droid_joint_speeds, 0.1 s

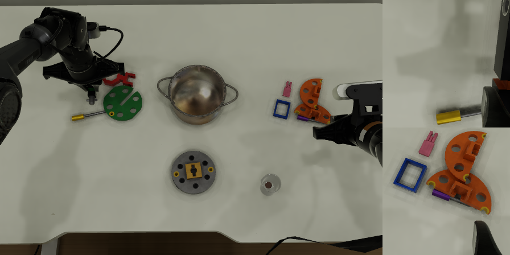R joints -2 100 -29 -26 -15 17, 336 -296 111, 58 9 -81, 15 -99 0, 36. L joints -10 131 -90 2 52 -17, 426 228 60, 0 0 -100, 8 -100 0, 16. Camera 6 -3 885, 37 1 -93, 3 -100 0

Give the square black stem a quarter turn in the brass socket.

[0.37, -0.18, 0.29, 0.12, -0.11, -0.50, 0.70, -0.15, -0.62, 1.11, 0.78, -0.72, -0.05, 0.90]
